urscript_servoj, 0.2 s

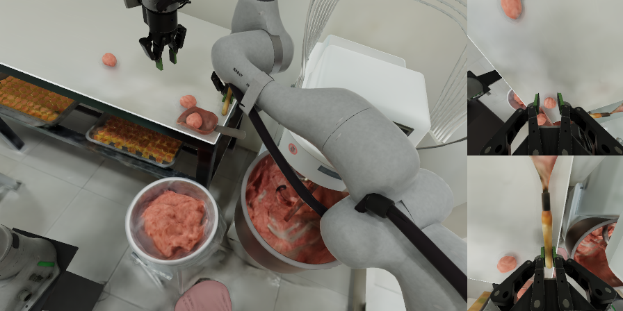R joints 50 50 -13 -47 10 104 37, 587 81 841, 11 9 -99, 7 -99 -8, 19. L joints -8 9 -11 -98 1 107 -78, 579 283 916, 0 0 -100, 86 -50 0, 44. Camera -14 7 1423, 56 0 -83, 24 -96 16
servoj([0.8668, 0.8746, -0.2282, -0.8195, 0.1774, 1.8106, 0.6463]) # right
rq_move(201) # right
servoj([-0.1388, 0.1604, -0.1939, -1.7063, 0.0221, 1.8641, -1.3676]) # left
rq_move(127) # left

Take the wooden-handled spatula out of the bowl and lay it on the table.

servoj([0.8777, 0.9013, -0.2281, -0.7877, 0.1755, 1.7915, 0.6765]) # right
rq_move(255) # right
rq_move(128) # left
